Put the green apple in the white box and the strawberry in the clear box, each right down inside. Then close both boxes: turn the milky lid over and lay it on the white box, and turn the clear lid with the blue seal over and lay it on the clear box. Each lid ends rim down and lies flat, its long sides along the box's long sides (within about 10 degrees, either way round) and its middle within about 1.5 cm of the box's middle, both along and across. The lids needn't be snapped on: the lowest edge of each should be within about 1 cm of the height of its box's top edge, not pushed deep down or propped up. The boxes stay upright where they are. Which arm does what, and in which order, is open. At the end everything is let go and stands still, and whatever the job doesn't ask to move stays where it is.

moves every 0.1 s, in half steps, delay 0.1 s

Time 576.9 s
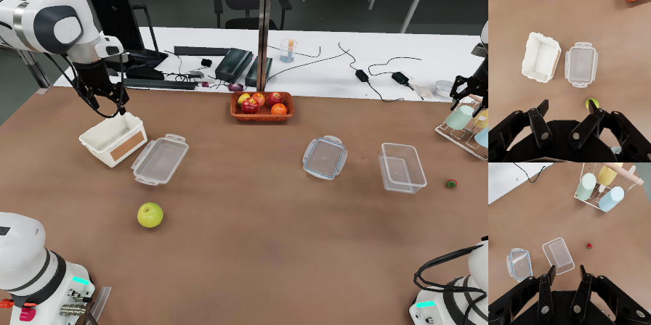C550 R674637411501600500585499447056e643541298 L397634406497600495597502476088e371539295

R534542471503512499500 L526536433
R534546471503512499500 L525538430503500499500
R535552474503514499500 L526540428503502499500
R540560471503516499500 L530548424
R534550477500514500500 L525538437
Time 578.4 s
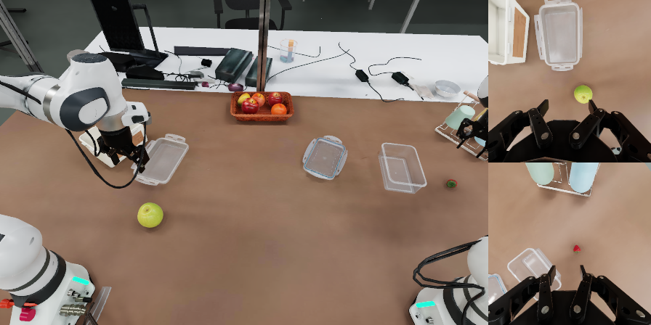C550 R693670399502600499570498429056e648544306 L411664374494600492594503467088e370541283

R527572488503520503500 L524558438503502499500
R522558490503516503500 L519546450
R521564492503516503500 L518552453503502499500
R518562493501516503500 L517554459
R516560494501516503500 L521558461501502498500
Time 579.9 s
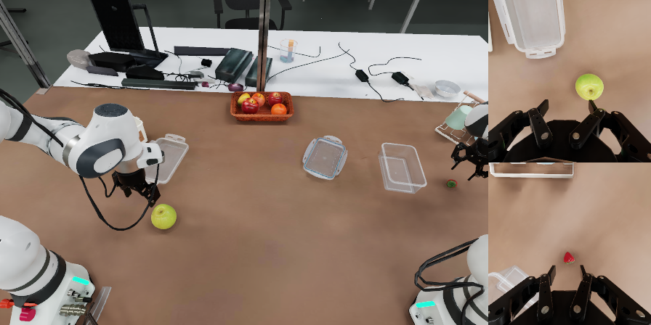C550 R700694395501600499557498418056e654550320 L416686359492599492592504461088e373540290

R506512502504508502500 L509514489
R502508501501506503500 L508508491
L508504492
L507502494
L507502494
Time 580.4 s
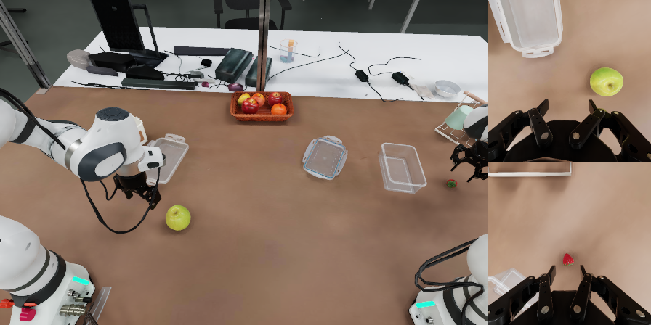C550 R700696395501600499556498417056e654551321 L416687358492599491592504461088e374540292

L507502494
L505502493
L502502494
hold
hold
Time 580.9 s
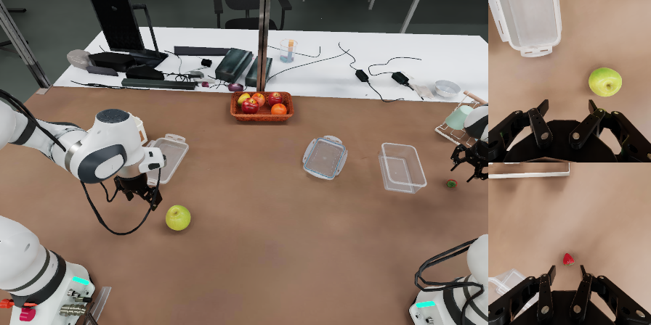C550 R700696395500600499554500416056e654551321 L417688358493599492592503462088e374540292

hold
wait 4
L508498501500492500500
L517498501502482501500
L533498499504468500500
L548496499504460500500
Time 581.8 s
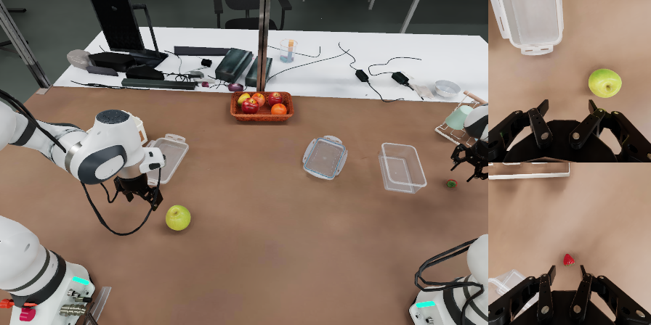C550 R700696395500600500554500416056e654551321 L419688357494600493595504469088e374540291

L557496498505454498500
L563498501503452497500
L565500501503450497500
L565502501501448498500
L564504503501448498500
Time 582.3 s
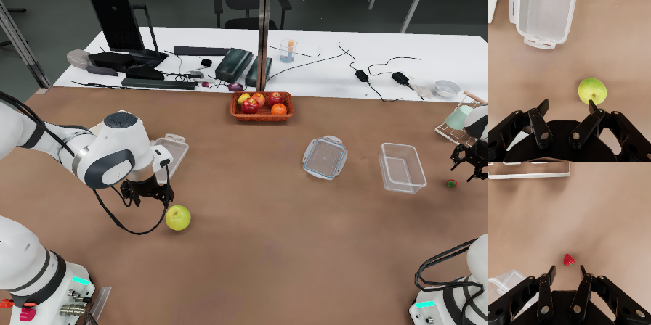C550 R700696395500600500554500416056e654551321 L428686355496600497600504500088e376540291

L561504504499450497500
L547506507499464497500
L541506506499466497500
L536506507499468497500
L534504508499468497500
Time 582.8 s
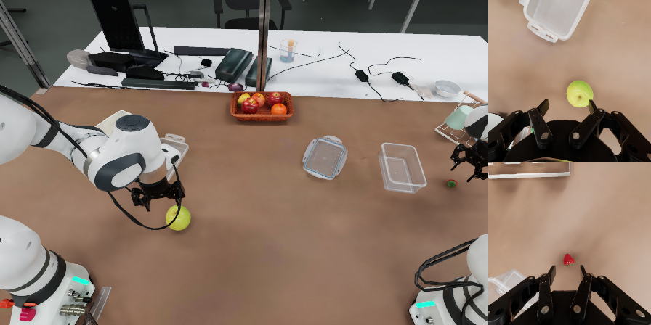C550 R700696395500600499555500416056e654551321 L436687355498600498596502526088e378540293

L527502507498478499500
L525502508498478499500
L525502508498474499500
L525502508500470500500
L520504509498478499500
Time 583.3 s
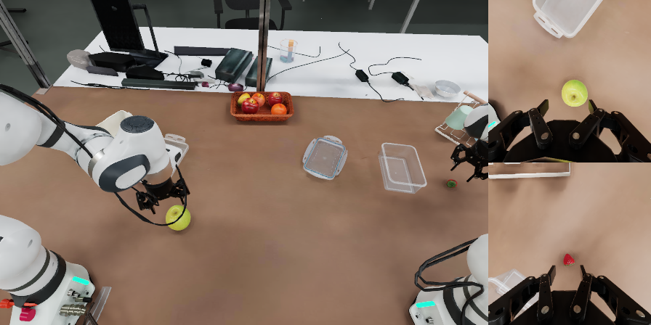C550 R700696395500600499555500416056e654551321 L440686354499600499591501542088e380540294

L520504509500478500500
L519504510501476498500
L515502511500482500500
L511502511498490499500
L508502512
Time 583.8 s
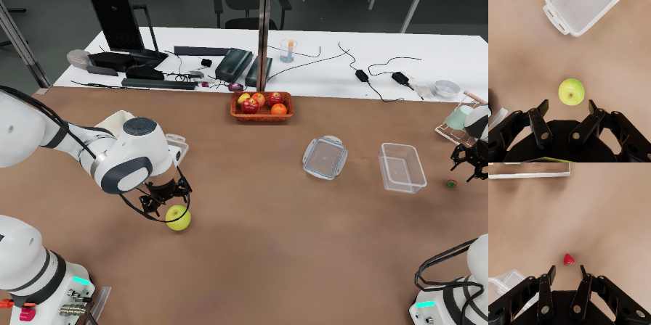C550 R700696395500600499555500416056e654551321 L442686354500600501584500554088e380540294

L508502512
L508502512
L509502510
L507504509
L504504506
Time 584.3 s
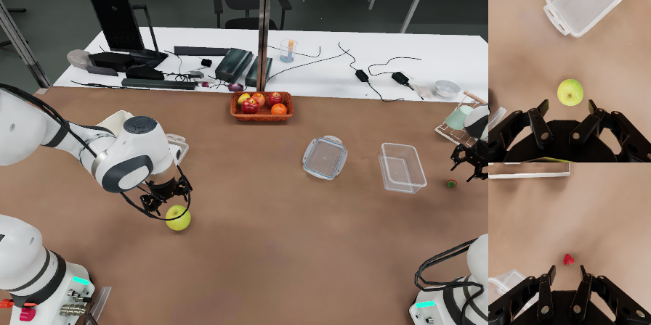C550 R700696395500600499555500416057e654551321 L443686355501600500584499555088e381540295

L501504503
hold
hold
L497498501
L497496501
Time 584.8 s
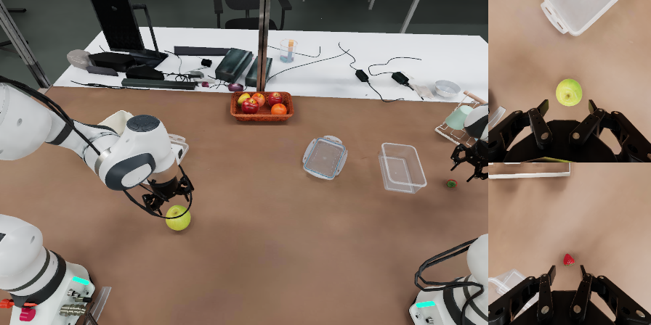C550 R700696395500600499555500416057e654551321 L443687355500600499584500554088e381540298

L497496501
L496496500
L496496500
L496496500
L496496500
L496496500
L496496500
L496496500
L496496500
L496498500
L496498498
L496500498
L497500497
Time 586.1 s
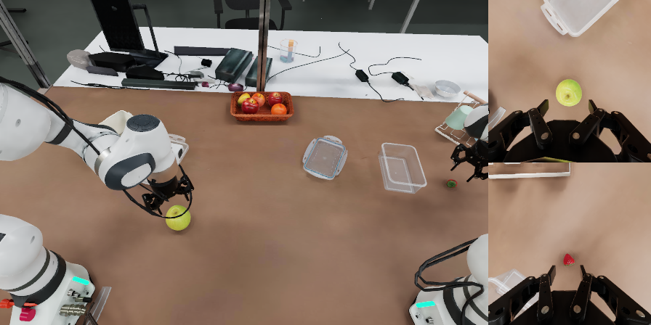C550 R700696395500600499555500416057e654551321 L443687356500600500584500554088e381540297

hold
hold
hold
hold
hold
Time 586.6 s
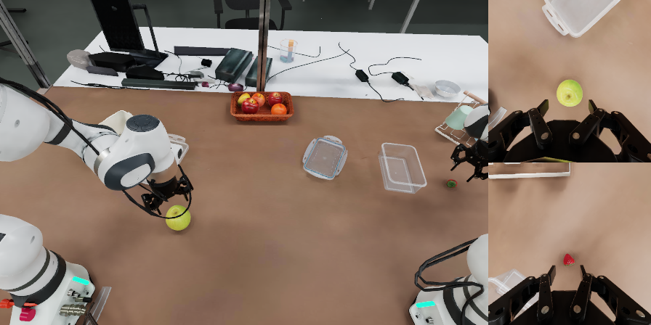C550 R700696395500600499555500416057e655551321 L443687355500600499584500554088e382540298

hold
R500508500 L503514499
R502518501 L501526498
R502532501 L501546498
R502546501 L504564502
R504558502 L508580501
R507564505 L515588500493500495500
R507562505 L521590496490500493500
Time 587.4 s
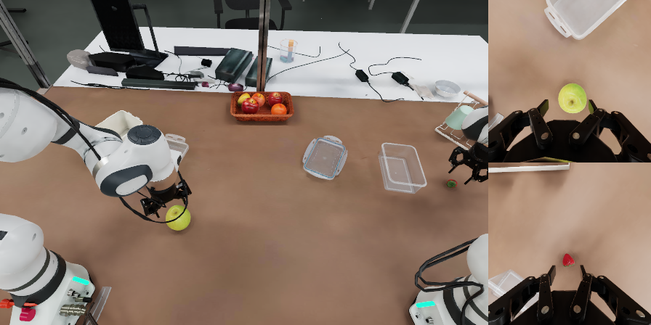C550 R700701394499600499554500416057e655553324 L440694356496600505584501554088e383541305

R508556508 L527588492487498490500
R507546509 L529578493485498489500
R508538512 L530568495487498490500
R509530510 L530554495489498491500
R507526509 L531544494491498492500
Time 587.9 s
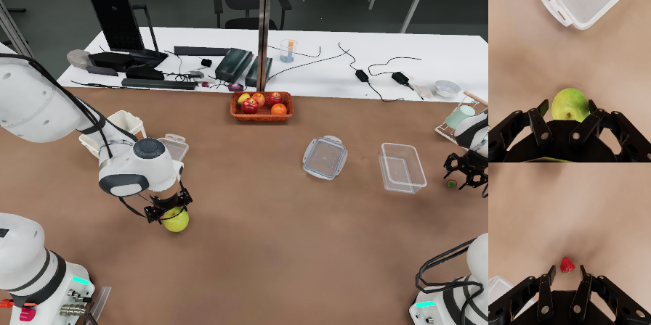C550 R700708394499600498554499416057e657556328 L439705356497600503584501554088e384544323

R507520509 L528530495492500492500
R507516509 L526522496494500493500
R507514509 L523516497496500494500
R507512509 L520516498496500494500
R506512507 L519516497496500494500
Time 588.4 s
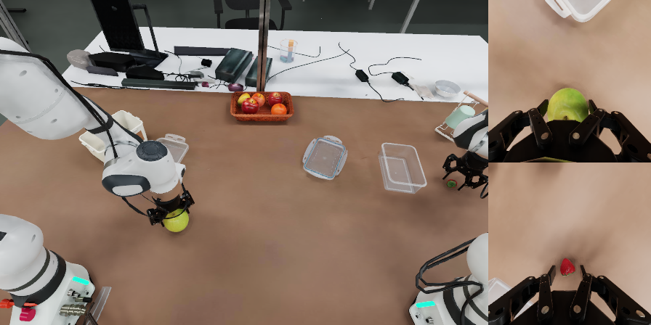C550 R700709394499600499554499416057e658557329 L440707355497600502584501554088e385546328

R504512506 L519516497494500493500
R503510503 L517516496493500495500
R501506503 L512514497494500498500
R502500501501500498460 L508510497496502498460
R500496500502500501460 L504504500498500499460
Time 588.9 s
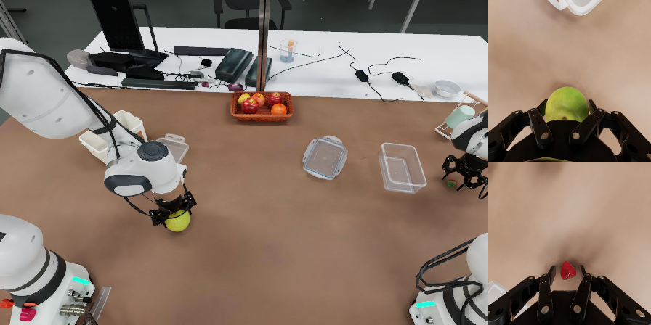C550 R701711395500600499555500416056e658558330 L443709355500600500584500554087e386547331

R500496500500500500460 L502498501500500500460
R499496497500500500460 L496498498500500500460
R499496497500500500471 L496498498500500500460
R497496497500500500471 L496498498500500500460
R497496497500500500471 L496498498
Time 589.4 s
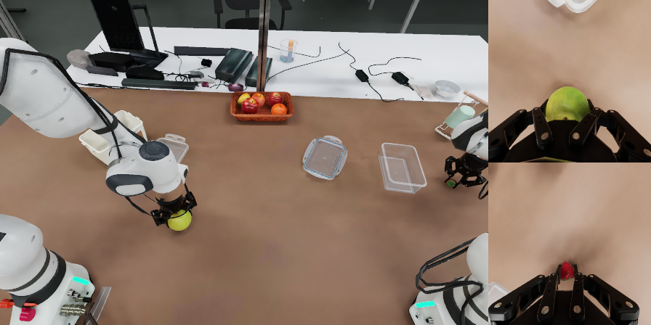C550 R701711395500600500555500416029e658558330 L443709355500600500584500554080e385547332

R497496497 L496498498
R497496497 L496498498
R497496497 L496498498
R497496497 L496498498
R497488497 L495480502
R497480497 L492462508
R495468496500502500490 L481442529
R493458495500504500490 L465426552505502504490
R492456492 L453426560508504506490
R485454494497508501490 L442430571509504508490
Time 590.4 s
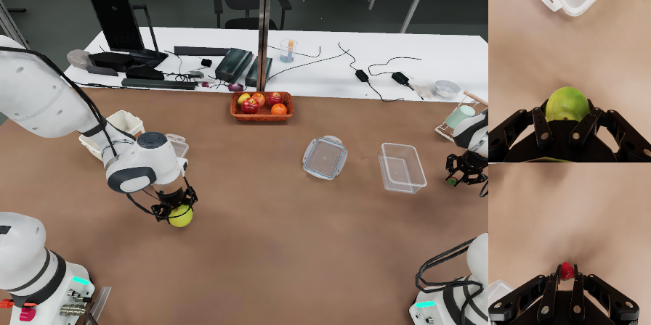C550 R701707397500600501554501416029e657556328 L444703359504600495583499555080e383545326

R481454494496510500490 L438436574509502508490
R476454494496512498490 L439440576508502508490
R471454496496512498490 L440444579506502507490
R469456496496512498490 L441446583504502506490
R467458495494510498490 L444448585
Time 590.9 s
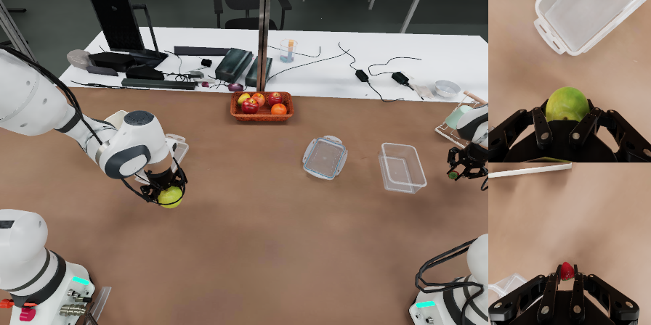C550 R697699398498600502549502413029e654552324 L434694372501600499584499554080e381542316

R467460495495510496490 L446450586
R467462495495510496490 L445452583
R467464497495510496490 L445454583
R465466496495508496490 L444456581
R467468497495508496490 L442456580
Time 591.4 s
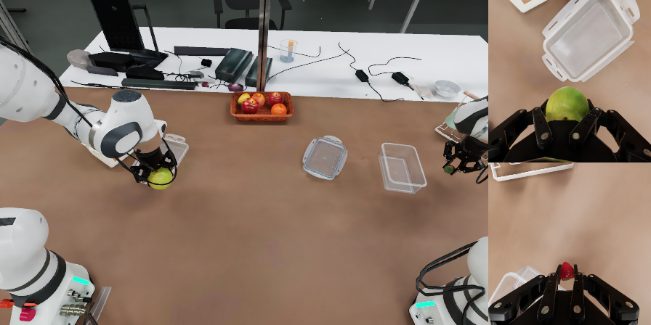C550 R690693400498600502545502411029e651549319 L424689388501600500584499555080e379541316

R467468497495508496490 L440458579
R464470498495510496490 L439460578
R464470498495510496490 L436462579
R463472500495508496490 L436466579
R463474500495508496490 L434470578
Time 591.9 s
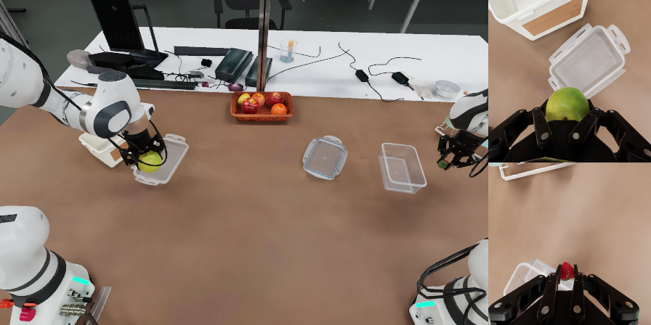C550 R682688402498600501541502409029e648547316 L412683401501600501583499555080e377542318

R462476501496508494490 L434474578
R461478501496508494490 L434478578
R458480502498508495490 L432482578
R457480504497510497490 L430482577
R458482502497510497490 L429482576
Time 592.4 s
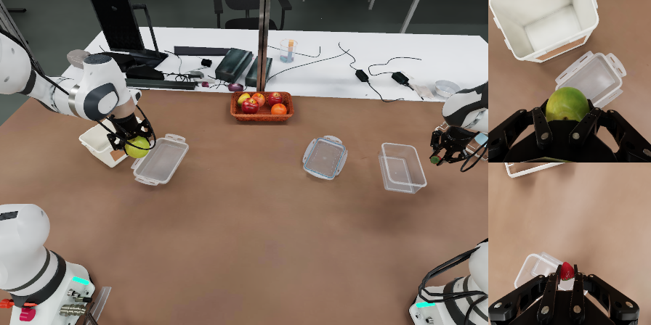C550 R674685404498600502537502407029e646546314 L400679414501600501583499555080e373542322

R458484502495510496490 L427484575496504500490
R457488504496508494490 L425484575
R457490504496508494490 L424484572497504503490
R458494506496510494490 L422488571497504503490
R458496506495510496490 L420488570497504503490
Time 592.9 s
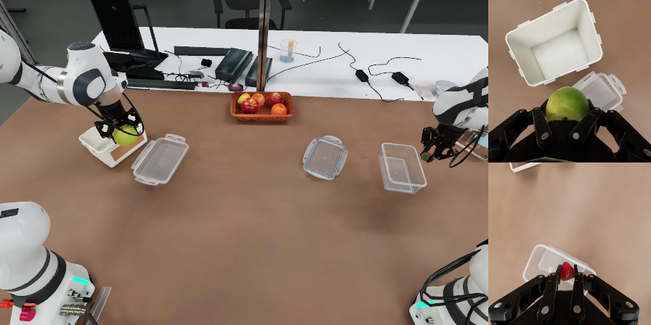C550 R665684406498600501532502405029e644546314 L386676426501600502583498556080e369544328

R460498507497510497490 L420490570495504502490
R462502508498510495490 L419494568495504502490
R466504507498510495490 L425498564495504502490
R471508507498510495490 L435502557497504503490
R477510508498508495490 L445502548497504503490
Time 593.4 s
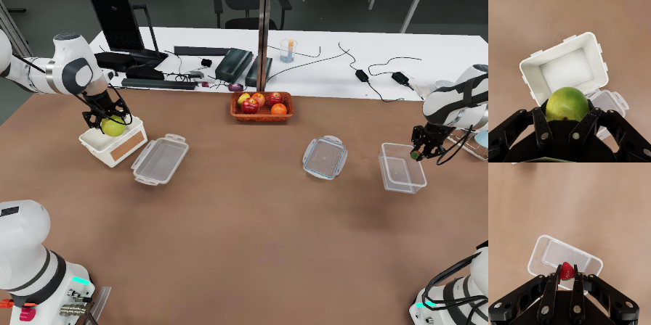C550 R657684408498600501527502404029e642546314 L372675437501600501583498555080e364547334

R487510505498506495490 L461502536497504503490
R491512507498506495490 L466500529497504503490
R495514507498506495490 L469500526497504503490
R495516507498504495490 L471498522497504503490
R495518507498504495490 L471498522497504503490
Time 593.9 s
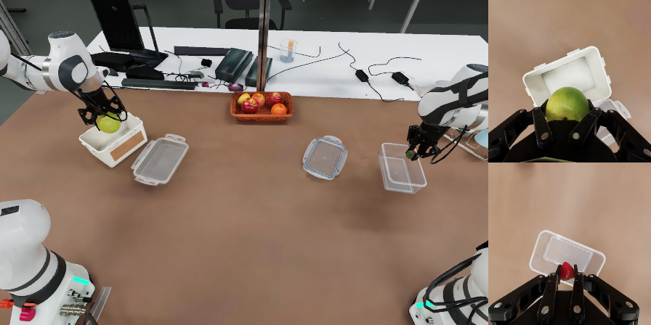C550 R654684408497600501525501403029e641546314 L367676442502600502583498555080e361549338

R494518508498504495490 L472500521496504505490
R494518508498504495490 L472500519496504505490
R495516511499504493490 L474500520494504504490
R497516512499504493490 L477500518495504502490
R499514513499504493490 L481498514497504503490
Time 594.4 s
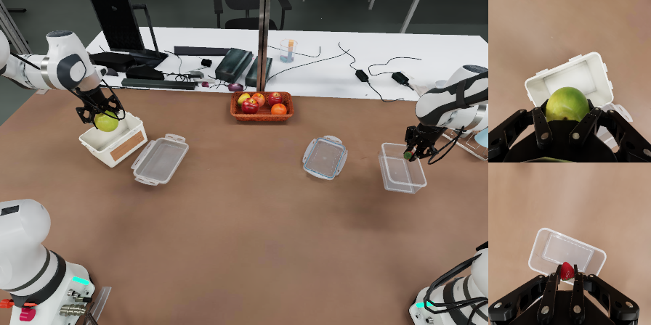C550 R652685408497600500523501403029e641546315 L364677444501600501583498555080e360550340

R503514512499504493490 L485498511497504503490
R506512511501502494490 L486498507497504503490
R508512512501502494490 L487496505497504503490
R506512511501502494490 L487496505497504503490
R505510509 L489496506
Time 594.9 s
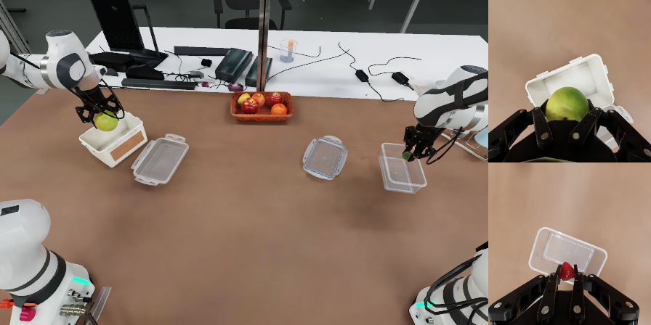C550 R652685408499600501522501403029e641546315 L363677445501600500584499555080e360551341

R503508508 L493498506
R503504508 L497500503
R504500506
R506498502
R504496500
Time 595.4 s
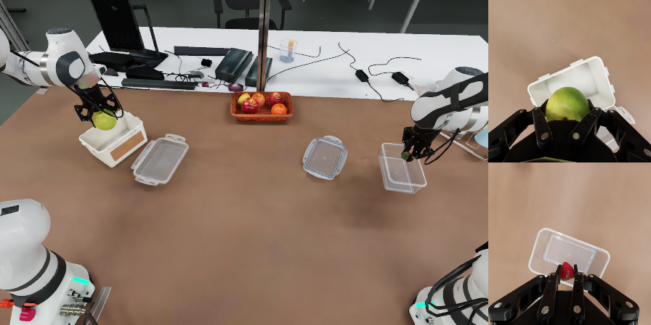C550 R652687410500600500522500402029e640547317 L362677446500600499584500554080e359551342

R501496498
R499498497
R497498497
R499498497
R500498496
R500498496
R500498496
R500498496
R500498496
R500498496
R500498496
R500498496
R499498497
hold
R501512498 L502516501
R501524498 L504532502
R501548498 L507562503
R501568503 L508590508
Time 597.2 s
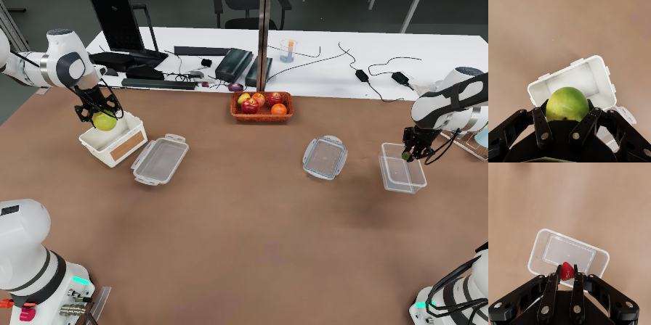C550 R653688408500600500522500402029e640548318 L362678445500600499585501553080e359552343

R503564508 L509580510
R502572510 L510590513
R502576512 L510594513
R501562513 L508576512
R499560513 L508578512
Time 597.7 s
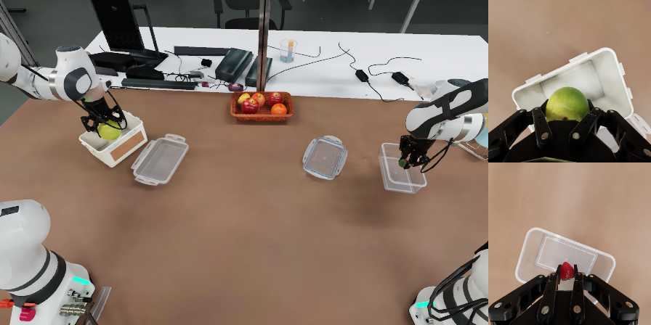C550 R653698408501600499522499402029e640550324 L362693445500600498585500552080e357557349

R498558514 L508580512
R496550516 L508572512504494502490
R495546517 L508566512
R495538517 L508552512
R494532519 L507538514
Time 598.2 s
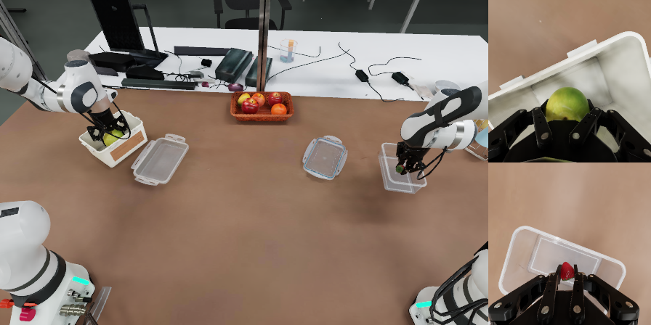C550 R654705407502600499522498402029e640553328 L363704444500600498585500552080e356561355

R494524519 L505524515
R494518519 L505514515
R494516519 L505512515
R495514517 L506510516
R496514516 L506512516
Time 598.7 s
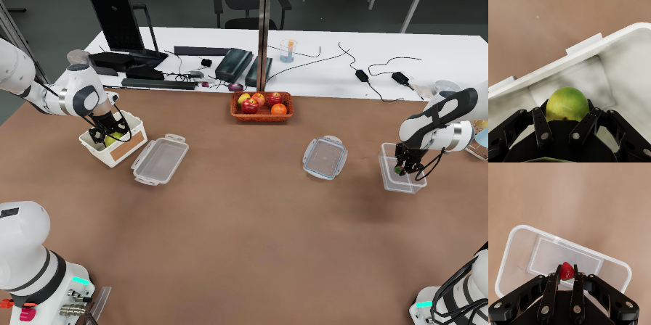C550 R653706408501600500522499402029e640555330 L363705445500600499585500553080e356563356

R498512510 L505512513
R500508504499500502518 L505510509500498500514
R501502503500500500518 L502508505500500500509
R500498500500500500518 L499502502500500500509
R499496497500500500512 L497498501500500500505
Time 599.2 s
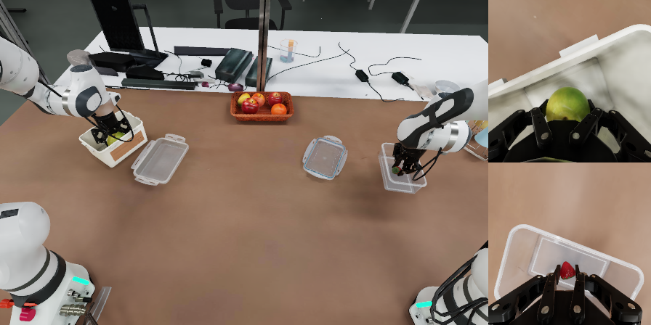C550 R653708410500600500522500402047e641556332 L364707446500600500584500554088e356564357

R499496497 L498496499
R499496497 L499496497
R500496496 L500498496
R499496497 L500498496
R499496497 L500498496
R499496497 L500498496
R499496497 L500498496
R500478496 L500478496
R500462496 L500458496
R497430497500498500500 L500416496
R496402494499496502500 L501380492
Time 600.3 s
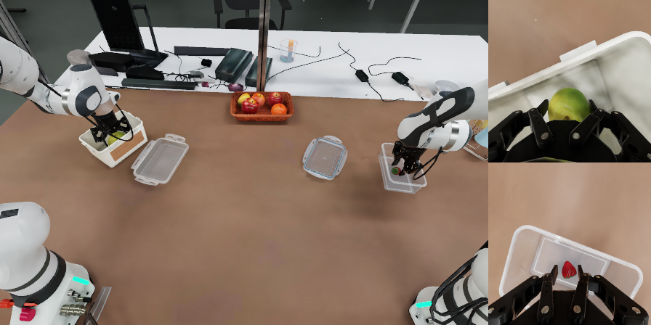C550 R653706411500600501522501402047e641554329 L363705447499600500584500554088e357562355

R485394494507488505479 L515358485497506501500
R475394492511480509479 L529350478497514503500
R463420489515476511480 L554378464496522505460
R456444486514474513495 L573412455495530507460
R456464486512476512500 L582442450495532507460
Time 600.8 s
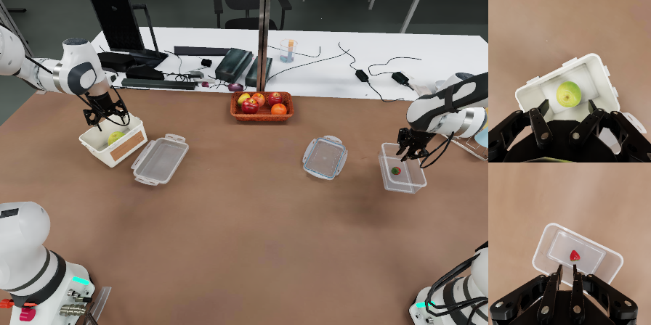C550 R648689412494600507533509406026e641548319 L368681447494600500588505548071e361554346

R457478493515476511500 L586466445494532508460
R458486497516478509500 L584476446495532511473
R455488498518476510500 L584478446497532512484
R468492497512484507500 L559482458496524509500
R467492497512482507500 L559482458498522510500
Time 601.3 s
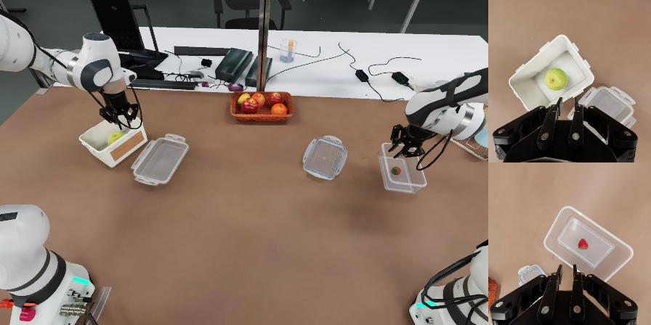C550 R638686413484598515545520413026e640546315 L385677440489599500595510531029e367550341

R463494500514482508500 L560482456497522512500
R455494503516480509500 L572482452497524512500
R466496499513484505500 L561484459498518510500
R465500500513484505500 L564486457498518510500
R462504501513482505500 L564486457499520513500
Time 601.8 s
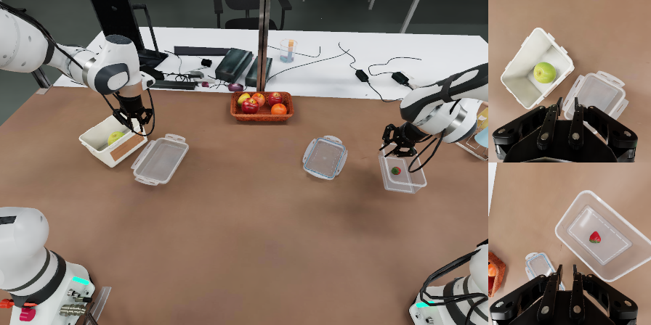C550 R630685414476595520553530421026e639546314 L398676435484599501597515518029e372549339

R455506503514480508500 L572488454499522513500
R467508501510484507500 L558490461498518510500
R466516503512484507500 L562492461498518510500
R465524507512482507500 L564496462500520511500
R459530509514480508500 L574498460499522513500
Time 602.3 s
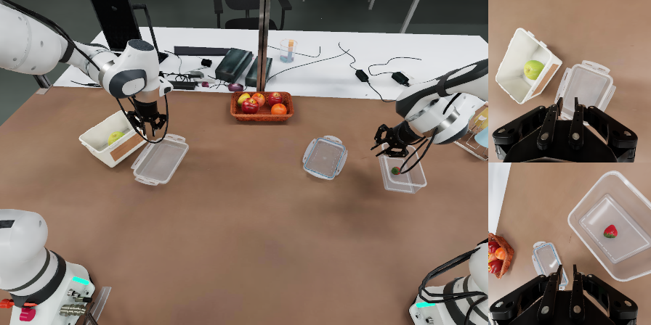C550 R621685414467591525560541431026e638546315 L411676429479598503598521505029e376549338

R470530509511484505500 L561500465498518510500
R470534515510484507500 L565512465498520510500
R468536519512482507500 L565524469497522512500
R462540523513480510500 L574534468497524512500
R472536521510484507500 L561532474496518509500
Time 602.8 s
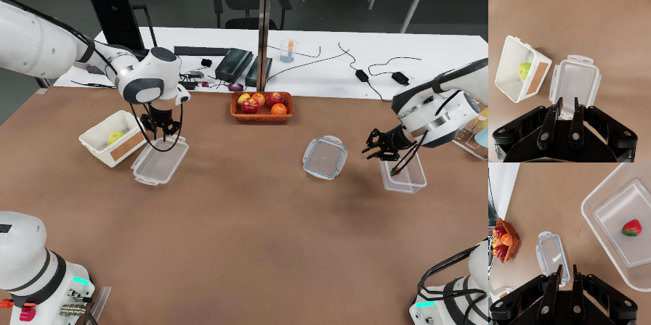C550 R614689414459587528566549443026e639548318 L423677422472596507596528491029e380549338

R474542521509484508500 L561544478494518508500
R474542520509484508500 L551548487494518508500
R474542520511484511500 L548552490496518509500
R477540518509486510500 L546552489496516509500
R484532517505490509500 L537540494495510507500
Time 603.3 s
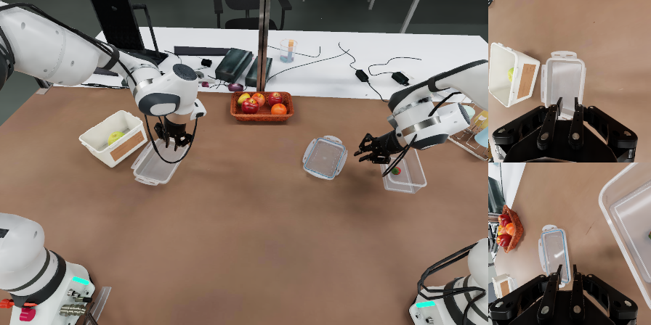C550 R609694415453583529570556454026e640551324 L432685418468594510592533480029e384553342

R487528516506492507500 L529534497496508505500
R487524514504494506500 L521528502498506504500
R489524511504494506500 L514526502498506504500
R490522509504494506500 L513524501498506504500
R492522509502494505500 L515524500498506504500
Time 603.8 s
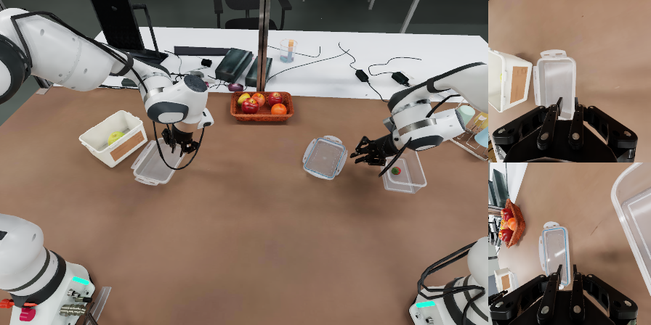C550 R607697416449581529571559460026e642553328 L435690417467594510590535475029e386556346

R493522510501496507500 L515524500
R493522510501496507500 L517524501498504504500
R493520510502496505500 L514522502
R496518509 L514516504
R497514507 L509512504
